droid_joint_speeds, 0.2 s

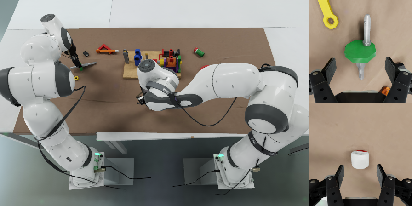R joints 34 5 24 -126 -5 130 35, 280 42 75, 0 0 -100, 45 -89 0, 62. L joints -47 13 52 -120 -17 129 -96, 562 503 72, 2 -4 -100, 90 43 -1, 83. Camera -179 1 1049, 42 2 -91, 0 -100 -2

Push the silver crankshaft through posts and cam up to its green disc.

[0.01, 0.07, -0.01, -0.03, -0.05, 0.10, 0.12, 0.30, 0.01, 0.07, -0.02, -0.03, -0.07, 0.08, 0.05, 0.07]
